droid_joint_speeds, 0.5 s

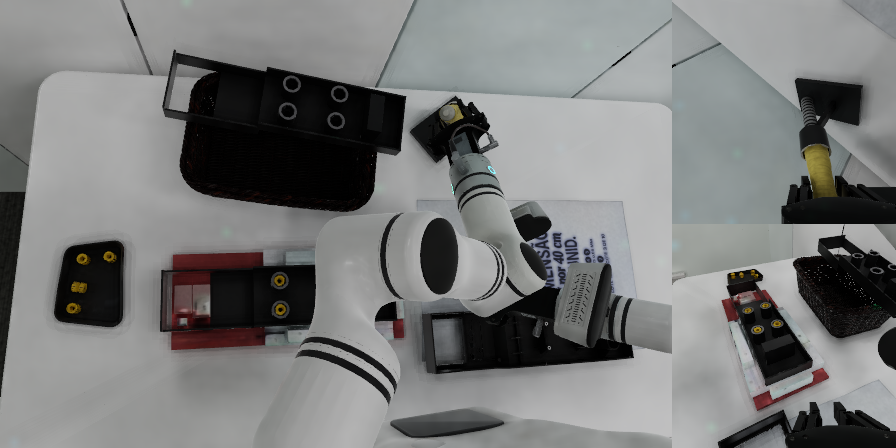R joints -5 79 -129 -115 -110 -37 134, 215 -100 109, 27 65 -71, 92 -39 0, 16. L joints -100 -124 -4 -56 -30 65 192, 478 -81 153, 83 -8 -55, -30 77 -57, 27. Camera 148 208 858, 22 -14 -97, -4 -99 14

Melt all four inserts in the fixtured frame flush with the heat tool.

[0.00, 0.00, 0.00, 0.00, 0.00, 0.00, 0.00, 0.74, 0.01, 0.02, 0.00, -0.02, 0.01, 0.00, -0.01, 0.26]
